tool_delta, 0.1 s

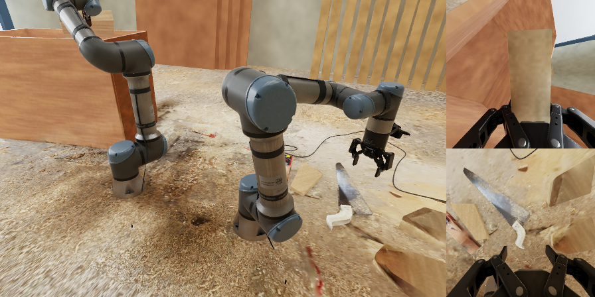R 526 550 825, 0 100 0, 51 0 -86, 87. L -737 92 1607, -35 62 70, -28 -78 55, 68. Camera 791, 0 48 87, 100 0 0

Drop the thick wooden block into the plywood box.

R500500500500500500501 L502497507499500500460
